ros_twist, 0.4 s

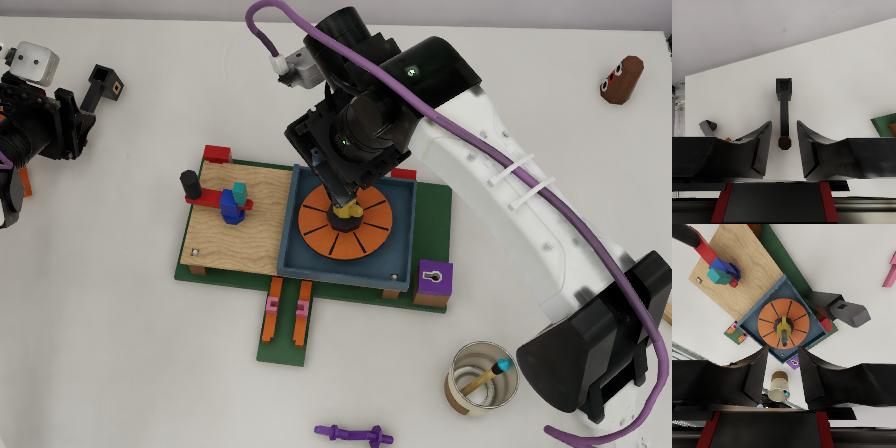R 383 -26 172, 29 24 -93, 65 -76 0, 48. L 556 347 55, 89 -32 -34, -34 -94 0, 41. Camera -12 22 863, 44 -4 -90, -1 -100 4

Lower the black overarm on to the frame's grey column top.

right_twist: {linear: {x: 0.000, y: 0.000, z: 0.002}, angular: {x: 0.00, y: 0.00, z: 0.00}}
right_gripper: {position: 0.050}
left_twist: {linear: {x: 0.042, y: -0.013, z: -0.016}, angular: {x: 0.00, y: 0.00, z: -0.01}}
left_gripper: {position: 0.040}
